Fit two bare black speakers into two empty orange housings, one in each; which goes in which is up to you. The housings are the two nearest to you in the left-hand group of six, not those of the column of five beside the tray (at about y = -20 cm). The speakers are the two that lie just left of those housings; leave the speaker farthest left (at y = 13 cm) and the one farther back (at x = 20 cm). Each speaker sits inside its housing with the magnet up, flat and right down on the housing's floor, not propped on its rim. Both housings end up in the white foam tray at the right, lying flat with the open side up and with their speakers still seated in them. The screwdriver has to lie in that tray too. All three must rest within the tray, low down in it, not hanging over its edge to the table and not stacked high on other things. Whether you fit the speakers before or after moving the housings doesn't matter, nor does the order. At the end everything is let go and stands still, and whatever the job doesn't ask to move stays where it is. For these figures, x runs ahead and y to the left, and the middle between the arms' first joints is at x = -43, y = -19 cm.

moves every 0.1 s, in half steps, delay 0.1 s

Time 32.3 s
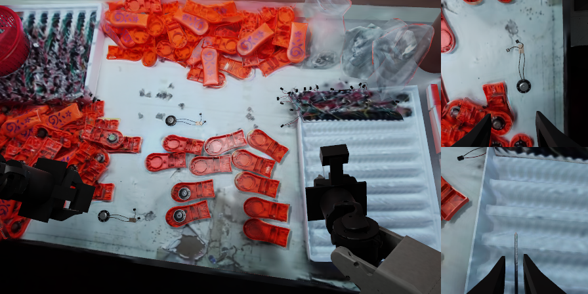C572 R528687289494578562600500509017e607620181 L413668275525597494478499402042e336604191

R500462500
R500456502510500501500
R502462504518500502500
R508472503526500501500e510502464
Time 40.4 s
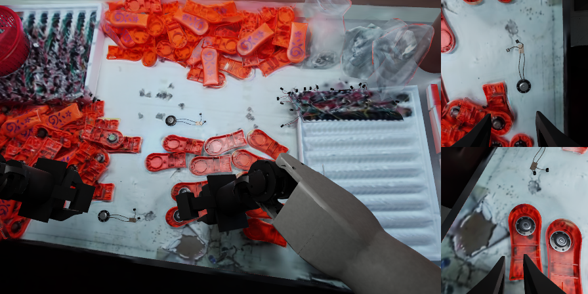C572 R465686270432571483476500597017e578633202 L413668275525597494478499402042e336604191

R498510496
R500506498
hold
hold
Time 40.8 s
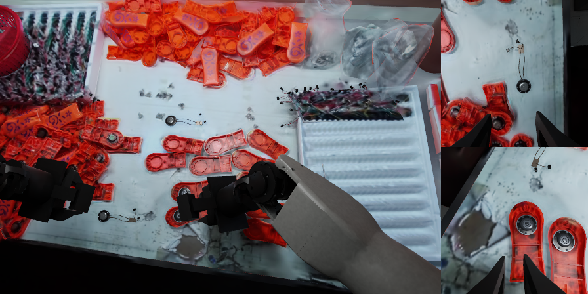C572 R465688270432571483476500597017e577634202 L413668275525597494478499402042e336604191

hold
R495512495
R493522493
R493528493
R497526494
R500518500
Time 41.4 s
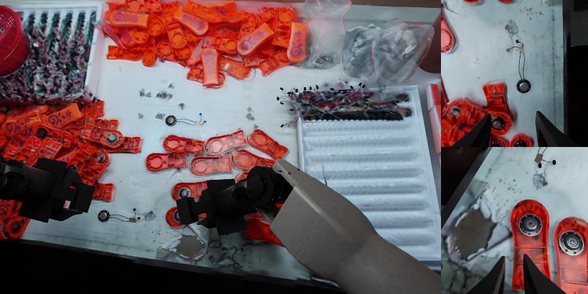C572 R464692269432571483475500597017e576634202 L413668275525597494478499402042e336604191

R500512502
R498506500500502500495
R498502498500502500495
R500502498500500500493
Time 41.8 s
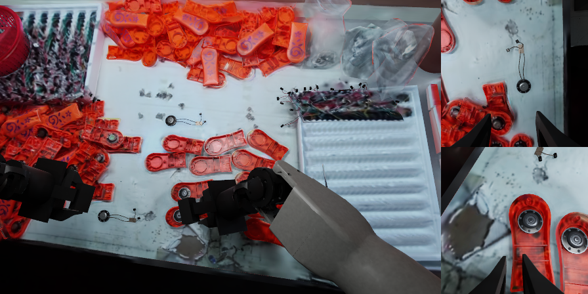C572 R464694270432571483476500597013e575635201 L413668275525597494478499402042e336604191

R500500498500500500494
R500500498500500500495
hold
hold
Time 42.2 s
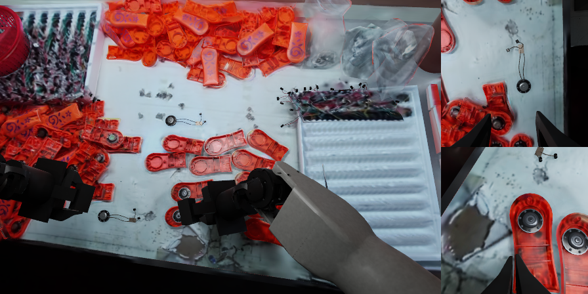C572 R464694269432571483476500597003e576635201 L413668275525597494478499402042e336604191

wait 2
R502480500
R502460500
R498430502
R505414505
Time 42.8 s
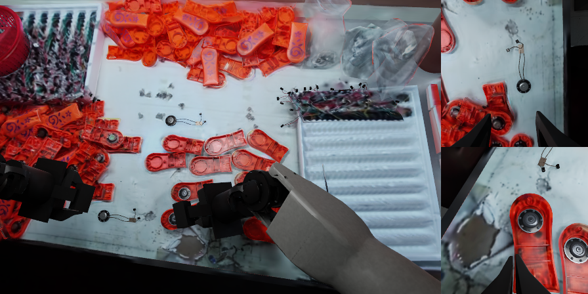C572 R463690267432571483475500597003e576635201 L413668275525597494478499402042e336604191

R506436511
R503470510
R505498505
R504504498
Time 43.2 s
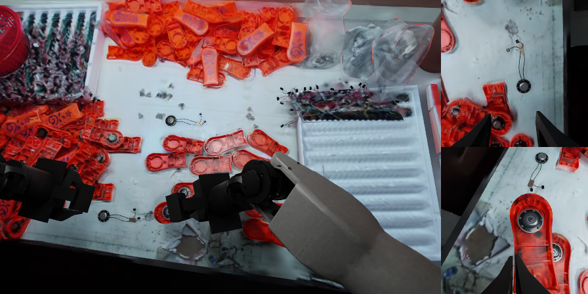C572 R463679270431571484476498597003e579632203 L413668275525597494478499402042e336604191

R504502499
hold
hold
hold
